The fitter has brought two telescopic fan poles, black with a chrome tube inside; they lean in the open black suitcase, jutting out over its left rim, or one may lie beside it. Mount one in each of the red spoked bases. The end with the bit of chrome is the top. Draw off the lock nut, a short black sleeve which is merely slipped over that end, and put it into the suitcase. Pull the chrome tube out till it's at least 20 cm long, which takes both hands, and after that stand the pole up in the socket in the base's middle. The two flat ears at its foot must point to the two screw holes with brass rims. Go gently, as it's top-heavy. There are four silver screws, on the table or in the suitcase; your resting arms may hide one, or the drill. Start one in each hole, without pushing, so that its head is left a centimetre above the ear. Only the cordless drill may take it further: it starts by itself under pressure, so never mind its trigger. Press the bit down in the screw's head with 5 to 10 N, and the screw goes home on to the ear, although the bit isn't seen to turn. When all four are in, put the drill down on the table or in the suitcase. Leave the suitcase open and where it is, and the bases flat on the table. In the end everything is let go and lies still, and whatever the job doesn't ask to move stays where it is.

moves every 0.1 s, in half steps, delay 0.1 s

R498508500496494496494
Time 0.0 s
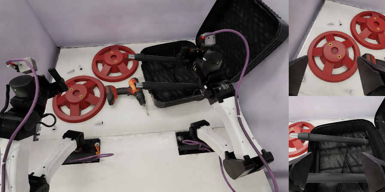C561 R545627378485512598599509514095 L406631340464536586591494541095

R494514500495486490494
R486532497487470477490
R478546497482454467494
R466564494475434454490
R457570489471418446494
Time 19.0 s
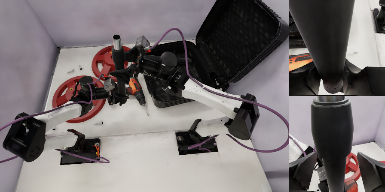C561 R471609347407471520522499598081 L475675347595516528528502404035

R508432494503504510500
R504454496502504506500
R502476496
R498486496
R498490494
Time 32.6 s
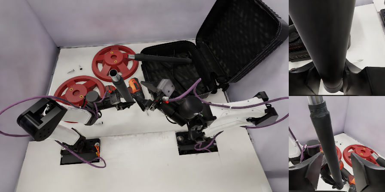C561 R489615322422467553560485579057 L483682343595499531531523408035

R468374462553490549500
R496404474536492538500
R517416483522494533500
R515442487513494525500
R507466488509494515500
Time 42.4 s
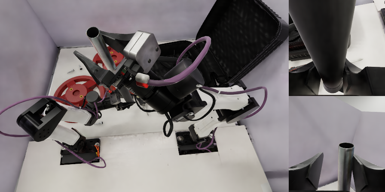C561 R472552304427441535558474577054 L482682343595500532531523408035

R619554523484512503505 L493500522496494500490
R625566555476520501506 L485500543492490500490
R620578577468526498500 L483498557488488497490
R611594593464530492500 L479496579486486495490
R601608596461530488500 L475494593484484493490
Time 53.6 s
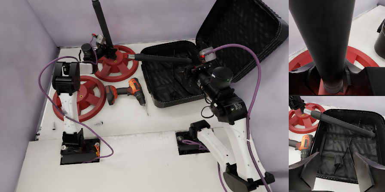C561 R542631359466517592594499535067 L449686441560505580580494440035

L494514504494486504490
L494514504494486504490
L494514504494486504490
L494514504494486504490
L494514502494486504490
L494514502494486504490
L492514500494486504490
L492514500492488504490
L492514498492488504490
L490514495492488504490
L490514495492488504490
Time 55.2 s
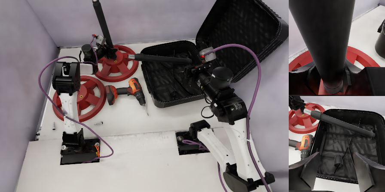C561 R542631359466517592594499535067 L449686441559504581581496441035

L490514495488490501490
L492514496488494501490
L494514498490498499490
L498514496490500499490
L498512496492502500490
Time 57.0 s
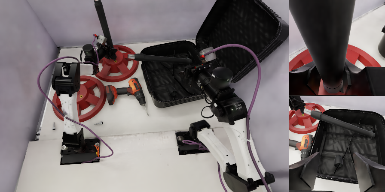C561 R542631359466517592594499535067 L449687441554508583584496446047

L502496502
L506486502506504498500
L508486502506504498500
L508486502508502498500
L502480500508502498500
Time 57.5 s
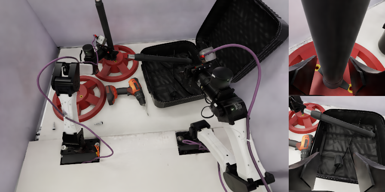C561 R542631359466517592594499535067 L448688440554512583584494446062

L500474496508502498500
L491460485506502500493
L483446477504500500493
L470430460504500500491
L463426450
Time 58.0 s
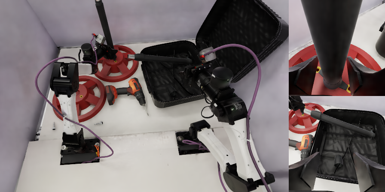C561 R542631359466517592594499535067 L448683439555509583583495445055

L453444443494496502493
L447466443486494501500
L435506446468482502493
L423538453454472503500
L406580463434456504494
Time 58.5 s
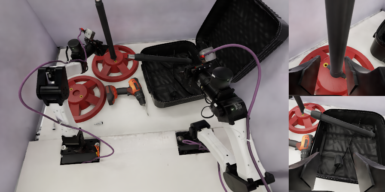C561 R542631359466517592594499535067 L438667430552508585585495448046

L391610472418444505500
L377634473405434507494
L371638475401428508495
L365630472401426510495
L366638468399424510500
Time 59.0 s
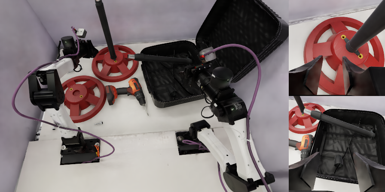C561 R542631359466517592594499535067 L421675428524544587597482482038

L364660458393424508500
L365674446387422508500
L378662435393428506500
L390642432401434506500
L418616425420448505500
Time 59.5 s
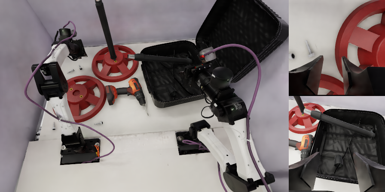C561 R542631359466517592594499535067 L401688433493578562595487527037

L440592428434460506500
L468572432450476505500
L483552447464486504500
L492542457474492503500
L494538468480494503500
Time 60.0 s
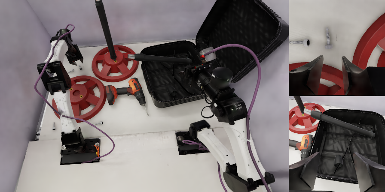C561 R542631359466517592594499535067 L390699428481593533587500550037

L493536476484496503500
L491534479486496503500
L493532484488498503500
L495528488490498501500
L496516492494500502500
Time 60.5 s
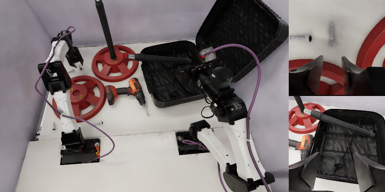C561 R542631359466517592594499535067 L390703426480594527586504551037

hold
L498494502
L500492504
L500492504
L500492504
L500492504
L500494502
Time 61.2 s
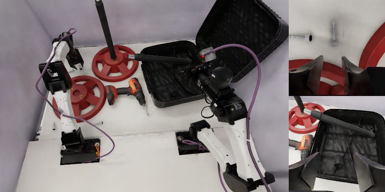C561 R542631359466517592594499535067 L390705425479595524586505552037

L500496502
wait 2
L500502502
L500504502
L500514506502498500500
L500524508502496500500
L497536512
L497546512
L495554510498494500500
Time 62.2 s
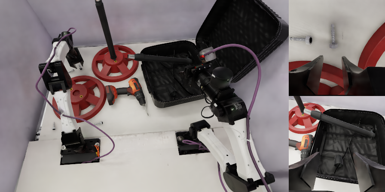C561 R542631359466517592594499535067 L389704427479594527585504552037

L498554504496494500500
L498554502494496500500
L496546502
L496542504
L496540506
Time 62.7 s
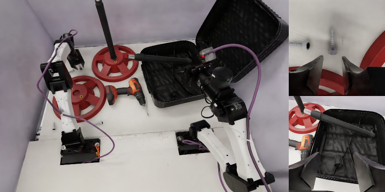C561 R542631359466517592594499535067 L389709428479594526585505553037

L496540506
L496538508
L498532506
L498526506
L498522506
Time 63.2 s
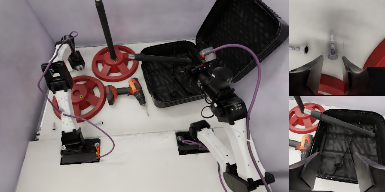C561 R542631359466517592594499535067 L388712428479595525585505553037

L498520506
L498520506
L498520504
L498518504
L498512502
L500506500
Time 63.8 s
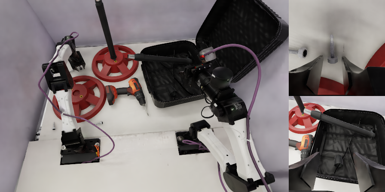C561 R542631359466517592594499535067 L388714429479594525585505553037

L500506500
L500506500500498500463
L500506500500498500463
L500506498498498500476
L500506494498500500484
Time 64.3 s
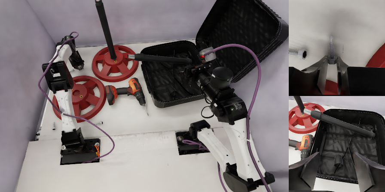C561 R542631359466517592594499535067 L388713429478594526584505554017

L500506494498500500484
L500506494498500500484
L503496490
L505486486
L513460475
L522434463498500502490
L544406436500498504490
L561378419502496504490
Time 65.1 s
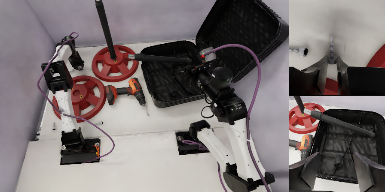C561 R542631359466517592594499535067 L388713427477594524583506555017

L590364401506492504490
L606358400510490507490
L613384382504484504490
L610414368496480504490
L605438354490476501490
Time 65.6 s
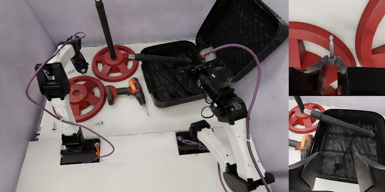C561 R542631359466517592594499535067 L403699410474594521582510557017

L599448341488474501490
L597446339494476502490
L595442339500476502490
L593452339506478500490
L591464339508478498490
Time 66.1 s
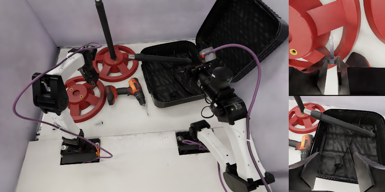C561 R542631359466517592594499535067 L423693383471595512576515564017

L589490341508478498490
L587510349506476498490
L586538369508478498490
L583556389508480498490
L568566424512482499490
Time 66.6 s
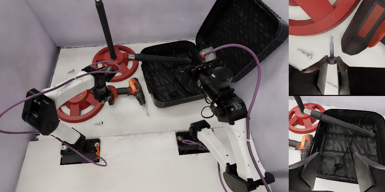C561 R542631359466517592594499535067 L445695352471595513572513568018

L563568458516484495490
L543562486516486495490
L528560500512490497490
L514546505510492497490
L508536506508496498490
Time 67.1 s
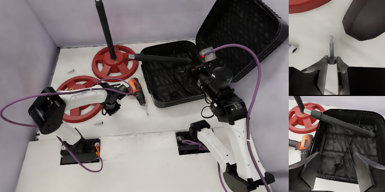C561 R542631359466517592594499535067 L454709343471594515568509573018

L504522504506498498490
L502514502
L500506498
L498500496
L496500494
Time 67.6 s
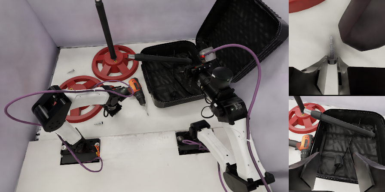C561 R542631359466517592594499535067 L455714345472594517566506575018

L496500494
L496500494
L496500494
L496500494
L496500494
L496500494
L496500494
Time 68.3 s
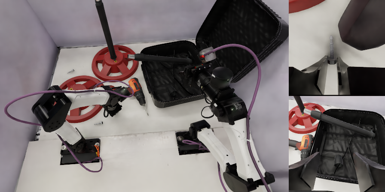C561 R542631359466517592594499535067 L455714345471594518566506574018

L496500494500502502517
L496500494500502502517
L496500494500502502516
hold
hold
hold
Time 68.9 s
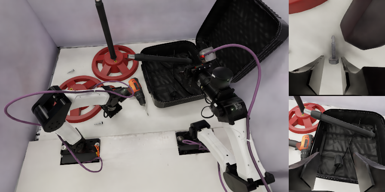C561 R542631359466517592594499535067 L454714344470594518567507574032

hold
L504492496
L506484494
L511468489500502498500
L513450485498506500500
L515436483496520502500
L517424487492532502500
L511434489488556505500
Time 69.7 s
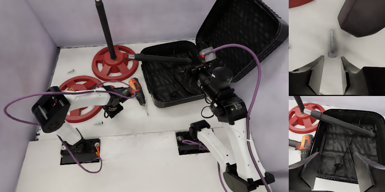C561 R542631359466517592594499535067 L456712343471594518568507573033

L503448488481578511500
L499464486475598515500
L501468488473610514500
L502468494475616513500
L504470498475618511500
